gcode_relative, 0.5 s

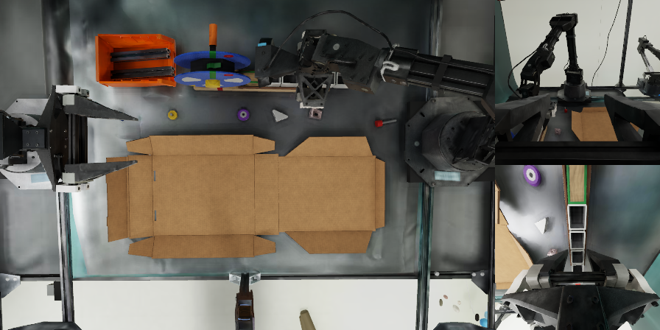R 141 -139 54, 1 -1 -100, 100 -2 1, 44. L -4 177 328, -2 -100 1, -100 2 0, 54. Camera -22 5 864, -3 -1 -100, 0 -100 1

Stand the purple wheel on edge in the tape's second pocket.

T1 G91 G1 X-6.9 Y8.9 Z53.8 A-1.5 B-2.8 C14.0 S45.3
